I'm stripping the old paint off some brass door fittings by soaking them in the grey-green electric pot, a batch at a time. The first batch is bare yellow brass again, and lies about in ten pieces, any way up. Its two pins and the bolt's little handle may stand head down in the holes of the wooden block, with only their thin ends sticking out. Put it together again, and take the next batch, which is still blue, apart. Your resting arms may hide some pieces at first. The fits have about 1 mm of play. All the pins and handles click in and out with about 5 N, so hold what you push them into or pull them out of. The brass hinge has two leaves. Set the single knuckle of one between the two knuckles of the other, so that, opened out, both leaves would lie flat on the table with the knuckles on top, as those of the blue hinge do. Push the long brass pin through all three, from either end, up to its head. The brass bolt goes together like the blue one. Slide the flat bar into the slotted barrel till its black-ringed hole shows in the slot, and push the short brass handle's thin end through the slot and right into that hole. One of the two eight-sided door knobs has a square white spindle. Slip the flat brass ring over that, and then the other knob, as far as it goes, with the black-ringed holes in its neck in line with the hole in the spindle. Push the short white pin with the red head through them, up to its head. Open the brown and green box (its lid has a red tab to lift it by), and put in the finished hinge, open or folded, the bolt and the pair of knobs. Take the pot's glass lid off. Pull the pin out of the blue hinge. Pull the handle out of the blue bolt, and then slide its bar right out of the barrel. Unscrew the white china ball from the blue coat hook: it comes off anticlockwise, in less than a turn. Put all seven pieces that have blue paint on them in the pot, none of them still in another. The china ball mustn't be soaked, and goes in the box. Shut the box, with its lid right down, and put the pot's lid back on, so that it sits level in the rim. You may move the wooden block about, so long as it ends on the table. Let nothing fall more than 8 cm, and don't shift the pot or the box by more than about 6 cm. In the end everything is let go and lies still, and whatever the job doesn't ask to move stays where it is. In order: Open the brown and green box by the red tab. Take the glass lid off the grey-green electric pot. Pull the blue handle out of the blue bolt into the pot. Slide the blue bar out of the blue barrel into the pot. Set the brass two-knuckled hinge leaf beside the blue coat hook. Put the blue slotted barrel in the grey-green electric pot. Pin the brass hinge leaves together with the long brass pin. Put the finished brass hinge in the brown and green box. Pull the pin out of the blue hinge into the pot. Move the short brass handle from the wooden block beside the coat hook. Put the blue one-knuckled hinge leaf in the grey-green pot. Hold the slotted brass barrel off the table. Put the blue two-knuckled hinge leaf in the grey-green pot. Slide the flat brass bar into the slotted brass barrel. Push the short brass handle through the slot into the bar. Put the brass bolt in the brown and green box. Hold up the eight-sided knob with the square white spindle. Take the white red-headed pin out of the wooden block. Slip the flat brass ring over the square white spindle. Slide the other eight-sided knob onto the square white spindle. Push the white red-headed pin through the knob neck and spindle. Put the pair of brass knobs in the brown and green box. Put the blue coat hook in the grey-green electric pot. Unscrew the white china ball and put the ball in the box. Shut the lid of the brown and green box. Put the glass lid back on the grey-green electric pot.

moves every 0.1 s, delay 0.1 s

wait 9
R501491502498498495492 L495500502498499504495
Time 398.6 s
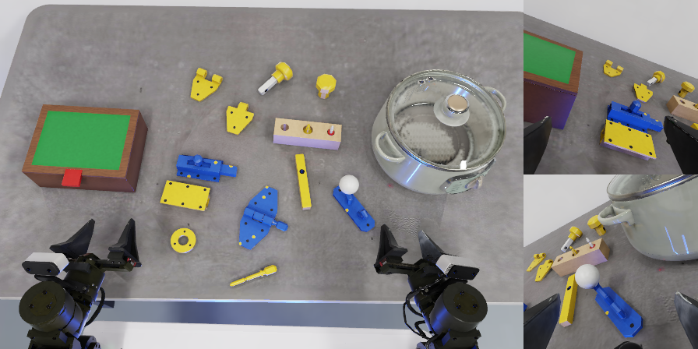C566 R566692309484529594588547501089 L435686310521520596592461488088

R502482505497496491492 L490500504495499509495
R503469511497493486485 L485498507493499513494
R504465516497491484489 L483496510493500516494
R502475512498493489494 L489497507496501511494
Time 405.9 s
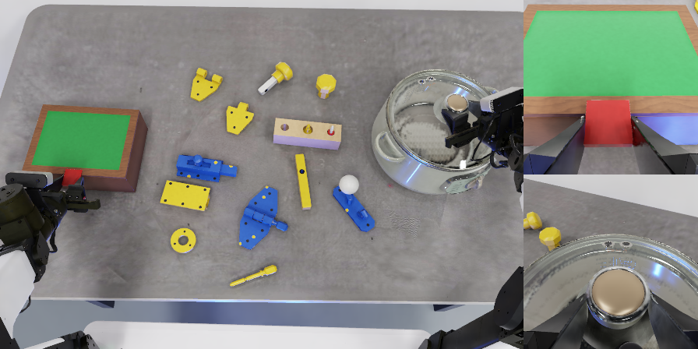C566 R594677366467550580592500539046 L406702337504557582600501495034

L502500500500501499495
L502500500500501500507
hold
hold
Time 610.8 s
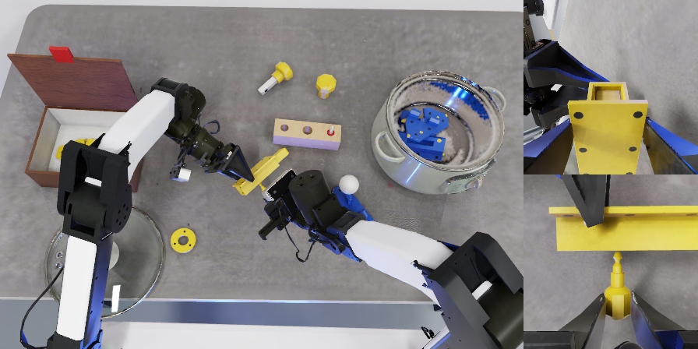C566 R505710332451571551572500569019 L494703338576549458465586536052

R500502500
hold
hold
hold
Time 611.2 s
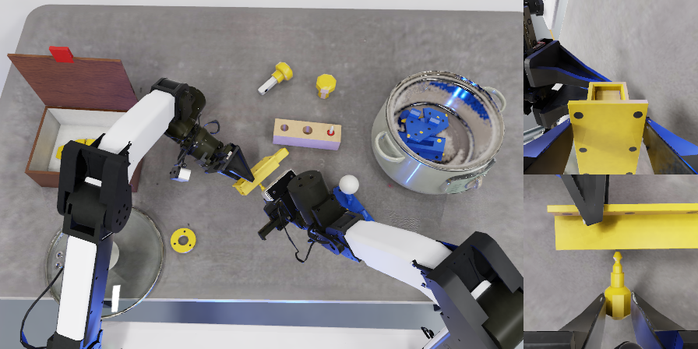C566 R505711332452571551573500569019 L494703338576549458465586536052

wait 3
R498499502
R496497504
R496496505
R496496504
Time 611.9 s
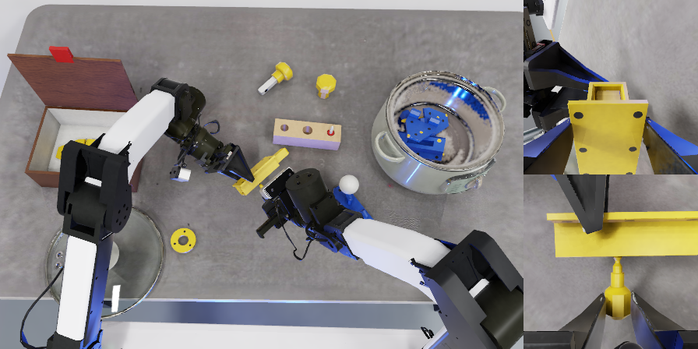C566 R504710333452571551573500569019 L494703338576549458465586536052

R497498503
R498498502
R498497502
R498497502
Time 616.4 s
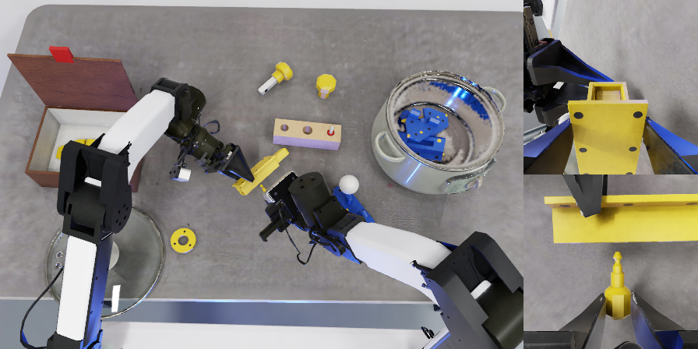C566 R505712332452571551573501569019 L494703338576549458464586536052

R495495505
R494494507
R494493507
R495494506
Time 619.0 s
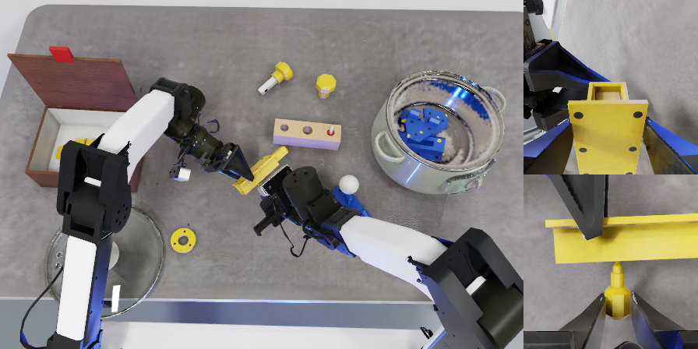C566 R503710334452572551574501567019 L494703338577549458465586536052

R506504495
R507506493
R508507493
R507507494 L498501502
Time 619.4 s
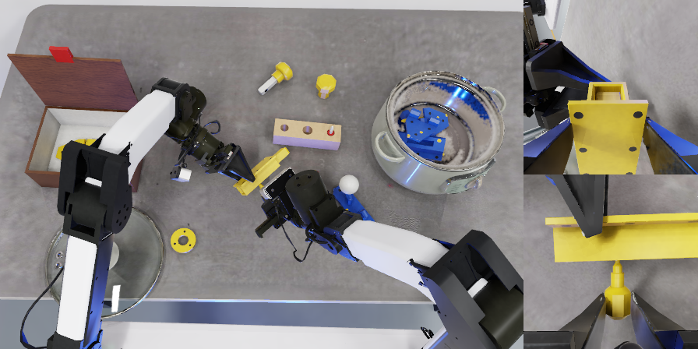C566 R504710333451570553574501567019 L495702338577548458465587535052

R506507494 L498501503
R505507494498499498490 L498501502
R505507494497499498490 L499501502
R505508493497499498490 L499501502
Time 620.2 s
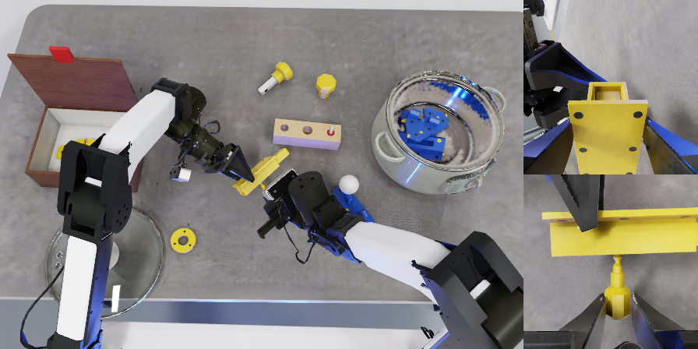C566 R505711333452570553574501567019 L495703338576549458464586535052

R501503497
R501502499
hold
hold
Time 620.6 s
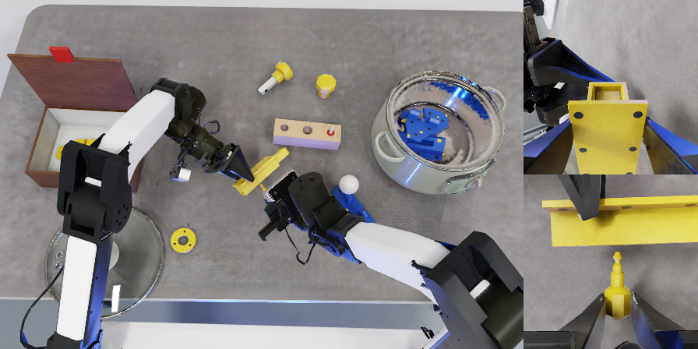C566 R505712332452571552574501567019 L494703338576549458464586536052

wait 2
R499499500
R497497501
R495495503
R493493506
R493493507
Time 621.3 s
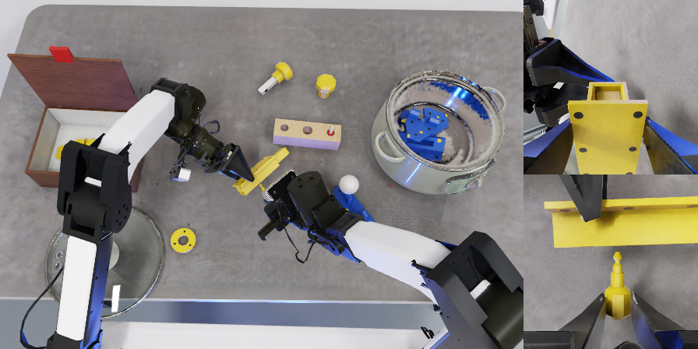C566 R505711332452572551574502568019 L494703338576549458464586536052

R494495507
R496496505
R497497503
R498497503
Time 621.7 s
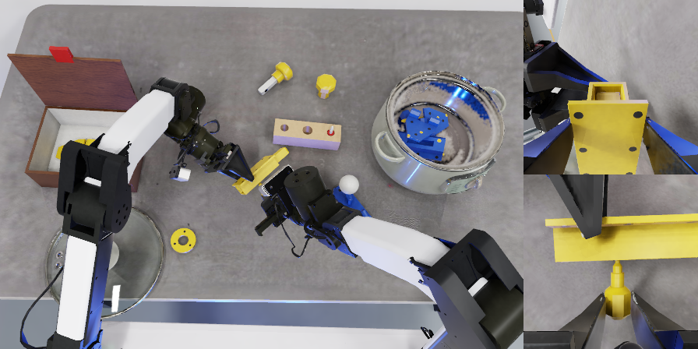C566 R503710333452572550574502568019 L494703338577549458465586536052

R498497503
R497497503
R497497503
R498497502
R498496502
R498496502
R498497502
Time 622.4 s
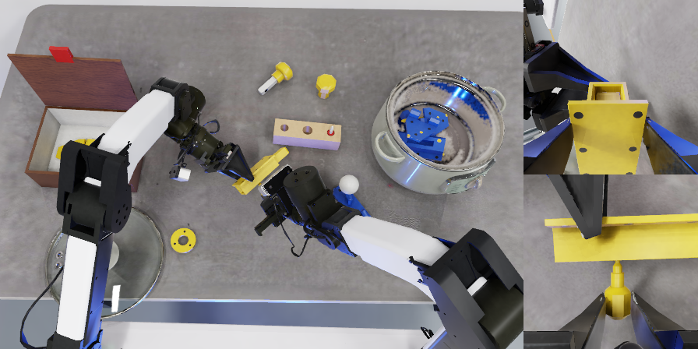C566 R503710334452572550574501568019 L494703338577549458465586536052

R498497502
R498497501
R498497501
R499498501
R499498501
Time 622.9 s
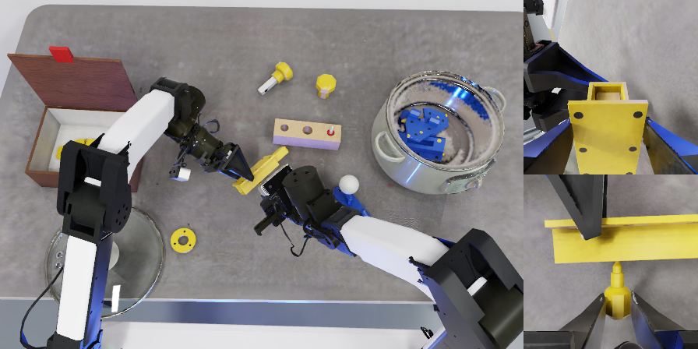C566 R503710334452572551574501567019 L494702338577549458465586536052

R499498501
R499498501
R499498501
R499498501
R499498501
R499498501
R499498501
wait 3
R501500499
R503502497
R503503496
R505505494
R506506493
R507507493
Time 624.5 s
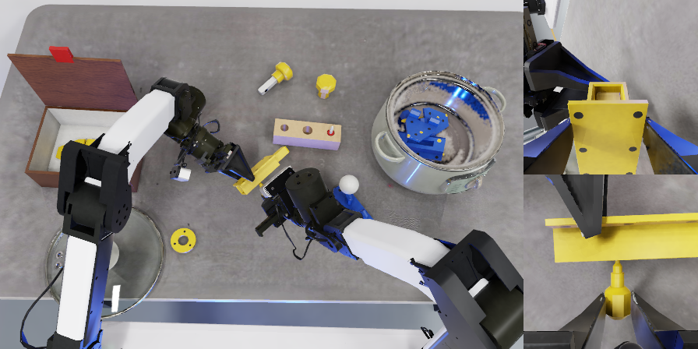C566 R503710333451570552574501567019 L495702338577548458465587535052

R506508493 L499501501
R506508494498500497490 L498501501
R506508494497501497490 L498501501
R506509494497501497490
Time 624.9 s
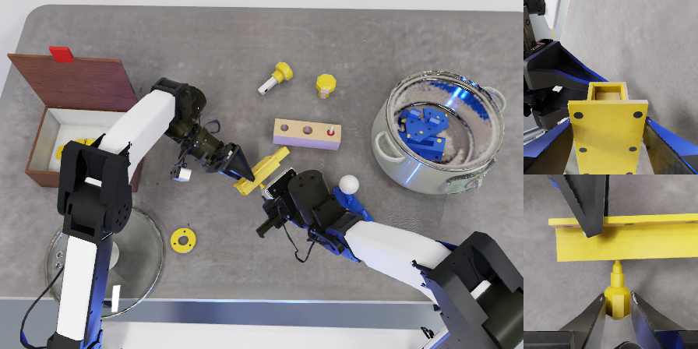C566 R504709333450569553573502568019 L495702338577548458465587536052

R506509494497501497490
R506509495497501497490
R506508495497501497490
R505508495498501497490
R504507496498500497490
R503505498
R503504499 L502498501
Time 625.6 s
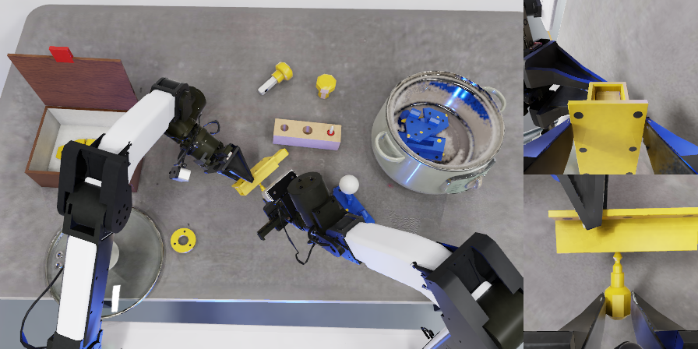C566 R504711332451570552574501568019 L494703338576550458464586536052

R502502500 L502498501
L502498500
L502498500
L502498500
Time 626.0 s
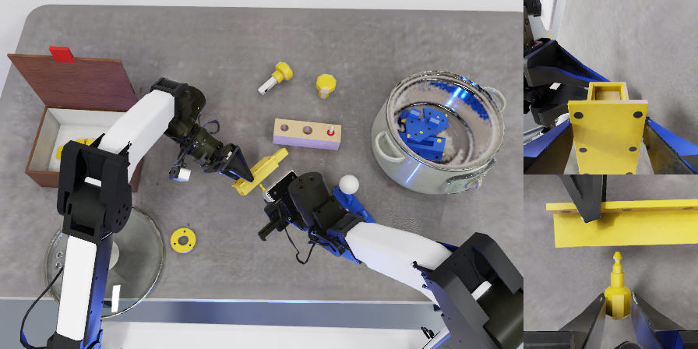C566 R505711332452571551574501568019 L494703338576550458464586536052

hold
hold
hold
hold
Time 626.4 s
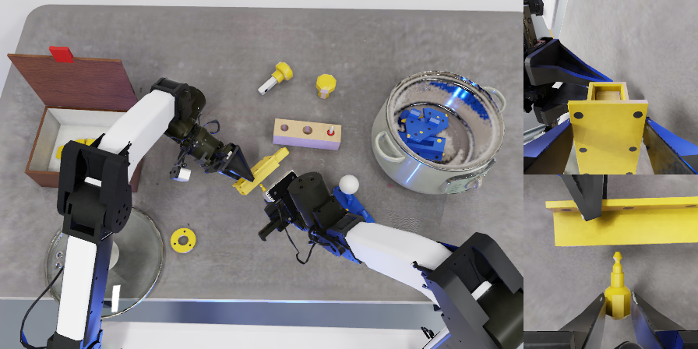C566 R505711332452571551574501568019 L494703338576549458465586536052

R498500501
R497499503
R495497504
R495495505
R494495505
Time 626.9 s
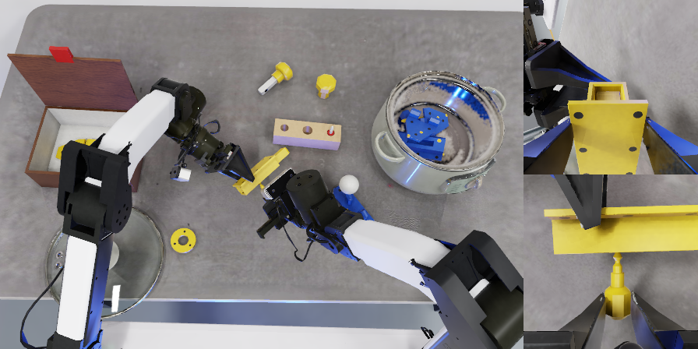C566 R504711333452571551574501568019 L495703338577549458465586536052

R494496504
R495496503
R496496502
R497496502
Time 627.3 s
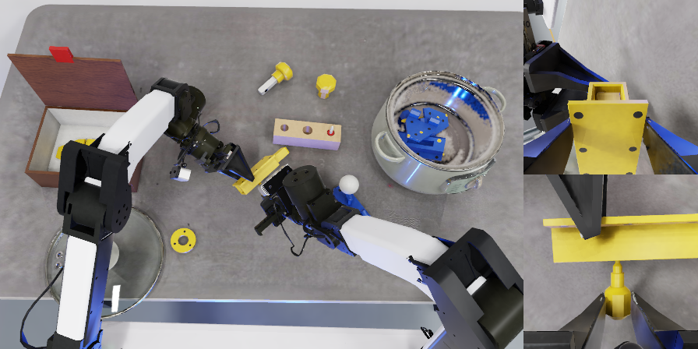C566 R503711334453572550574501568019 L494703338577549458465586536052

R496495502
R496495502
R497496502
R497496502
R497496502
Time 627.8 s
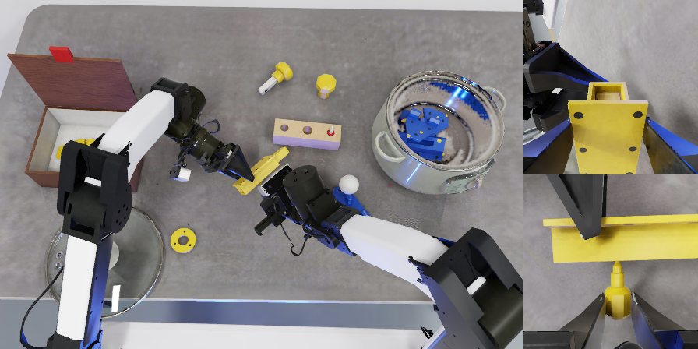C566 R503711334453573550574501568019 L494703338577549458465586536052

R497496502
R497496502
R497497502
R498497501
R498497501
R498497501
R498497501
R498497501
R498498501
R498498501
R498498501
R499498501
R499498501
R499498501
R499498501
R499498501
R499498501
R499498501
R499498500
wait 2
R501500499
R502502497
R503503496
R505504494
R507506493
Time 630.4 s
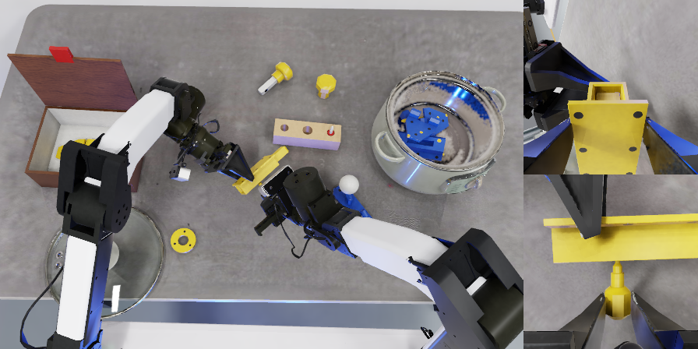C566 R503710334452571552574501568019 L494702338577548458465587535052

R507507493
R506507493 L498502502
R505507494 L497502502
R505507494498501498490 L498502502
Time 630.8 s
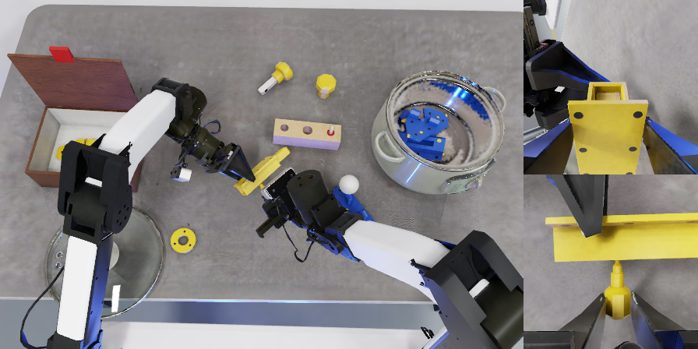C566 R504710333451569553574501568019 L495702338577548458465587535052

R505508495498501498490 L498502502
R506508495497501497490 L498501502
R506508495497501497490 L498501501
R506508495497501497490 L498501501
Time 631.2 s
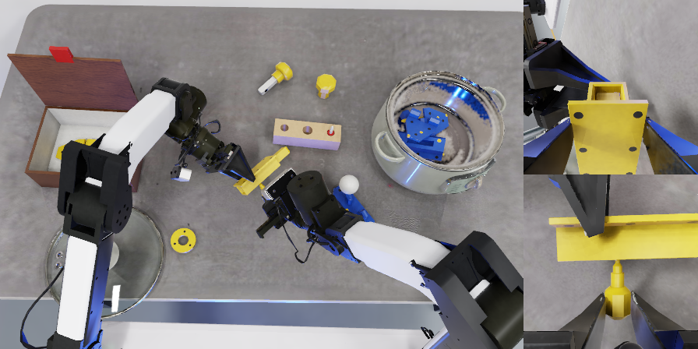C566 R504710333450569553573501568019 L495702338577548458465587536052

R505508496497501497490
R505507497498501497490
R505507497498501497490
R505506498
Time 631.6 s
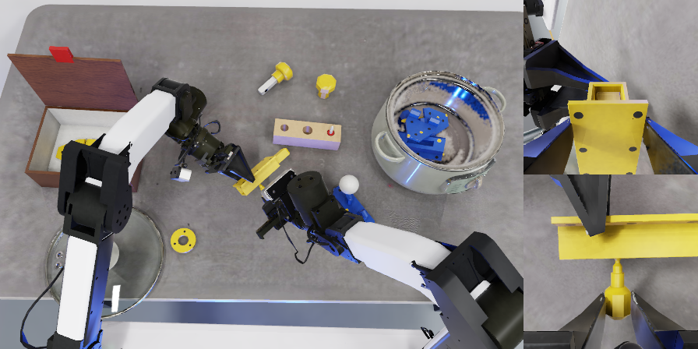C566 R504710332450569552573501568019 L495703338576549458464586536052

R504505498
R503504499
R502503499
R501502499
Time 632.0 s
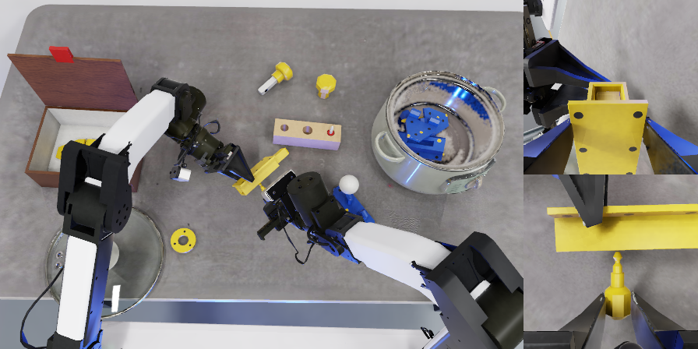C566 R504711332452571552574501568019 L494703338576549458464586536052

hold
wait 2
R502500503
R504500505500499499490
R504500507500498498490
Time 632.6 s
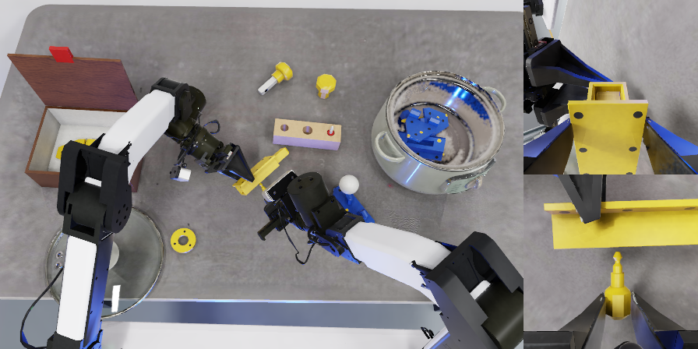C566 R505711332453571552574500567019 L494703338576549458464586536052

R501499505501497499490
R499498502
R498498501
R498498501
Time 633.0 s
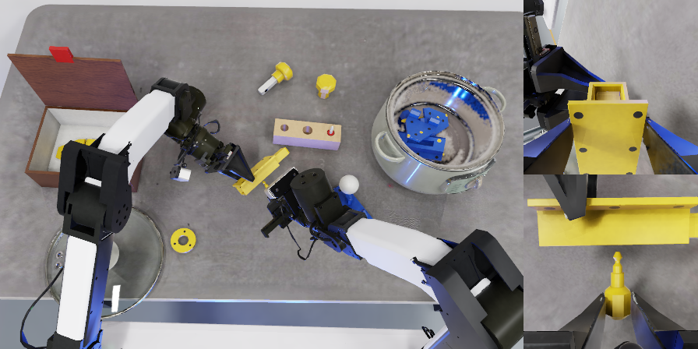C566 R507712333453572552573499568019 L494703338577549458465586536052

R498498501
R498498501
R498499501
hold
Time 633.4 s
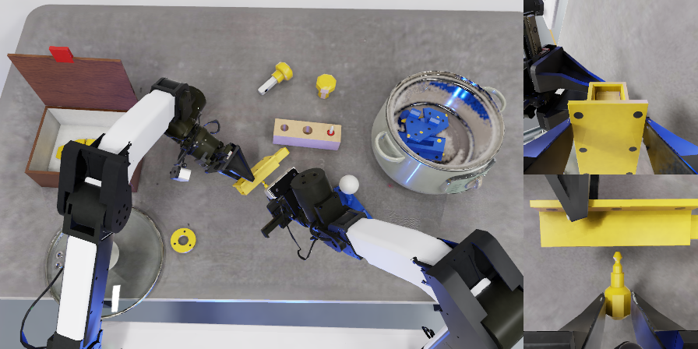C566 R506711333453572551573499569019 L495703338577549458465586536052

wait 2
R500499500
R501498500499500499490
R499497502
R497496503
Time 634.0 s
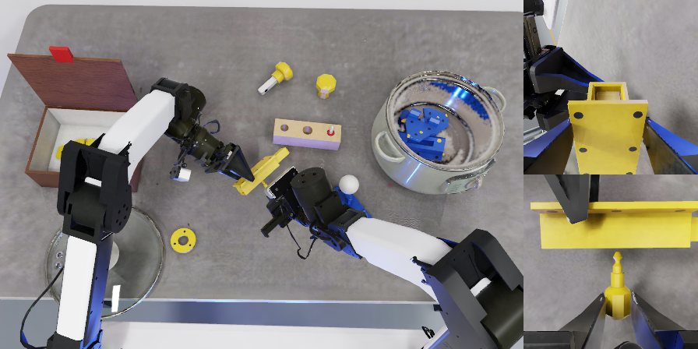C566 R506711334453572551573499569019 L495703338577549458465586536052

R496496504
R496497504
R497499501
hold
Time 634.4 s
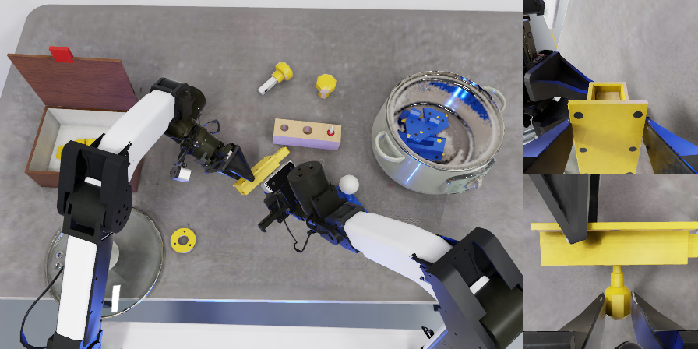C566 R505709336453572551572499569019 L495702338577548458465587536052

hold
hold
hold
R499499502
R496497504
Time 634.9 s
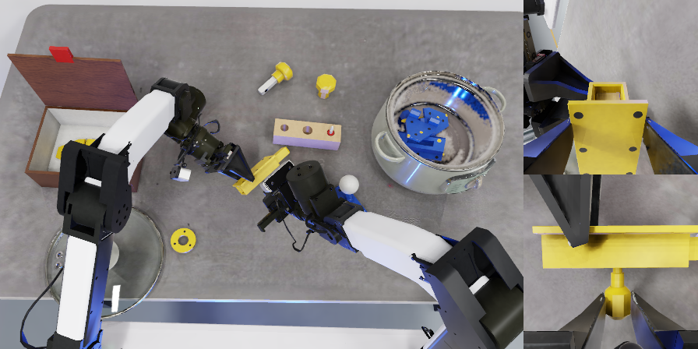C566 R504709336453572551572499569019 L495702338577548458465587536052

R495496505
R495496505
R494494506
R493492507
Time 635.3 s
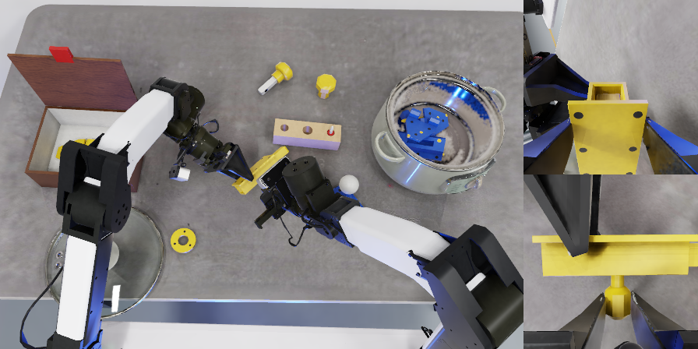C566 R503709337454573550572499569019 L494703338577549458464586536052

R494492506 L502499498
R495493506 L502499498
R495493505502500502490 L502499498
R495492505502500502490 L502499498
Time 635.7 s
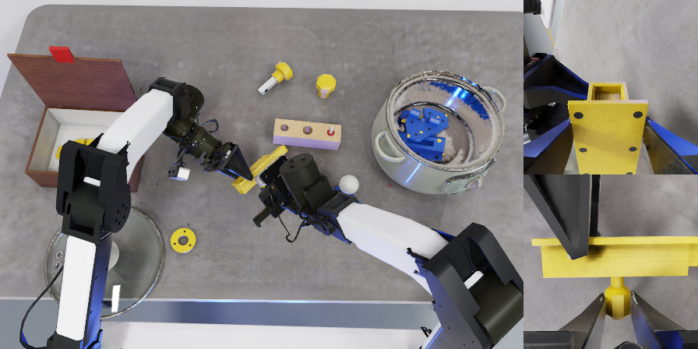C566 R503709337455575549572499569019 L494703339576550459464586536052

R495492505503500503490 L502499497
R495492505503500503490 L502499497
R495493505503500503490 L502499498
R497495503
